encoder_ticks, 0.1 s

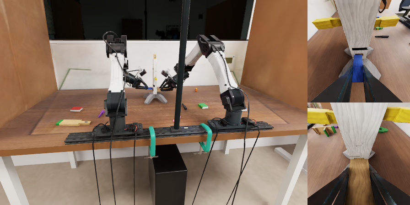R joints 14 130 91 -30 -57 -66, 435 -3 79, 0 86 -50, 100 1 1, 44. L joints -1 134 100 -57 60 91, 438 101 91, -1 -86 -50, -100 2 -1, 22. Camera -597 174 378, 93 -11 -36, -12 -99 0
2203,3532,3088,1706,1404,1293,44,2037,3571,3191,1399,2725,3088,22

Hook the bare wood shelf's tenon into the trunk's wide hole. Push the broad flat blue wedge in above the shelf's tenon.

2203,3532,3088,1706,1404,1293,32,2027,3573,3190,1405,2725,3090,17
